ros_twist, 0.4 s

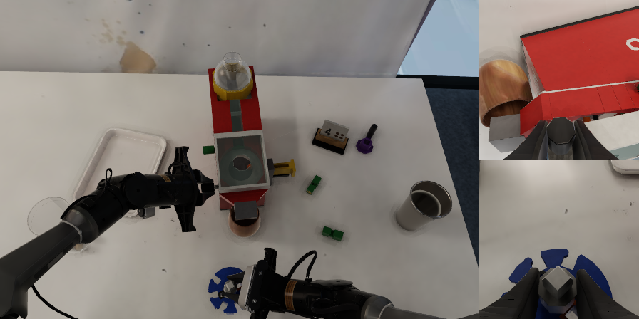R 142 -9 96, 20 80 -57, 97 -24 1, 26. L 330 50 157, 41 -52 -75, 90 12 42, 19. Camera -5 -18 854, 50 0 -86, 2 -100 1

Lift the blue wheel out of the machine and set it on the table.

right_twist: {linear: {x: -0.002, y: 0.002, z: -0.061}, angular: {x: 0.00, y: 0.01, z: 0.00}}
right_gripper: {position: 0.015}
left_twist: {linear: {x: 0.004, y: -0.001, z: -0.018}, angular: {x: 0.00, y: 0.00, z: 0.00}}
left_gripper: {position: 0.013}
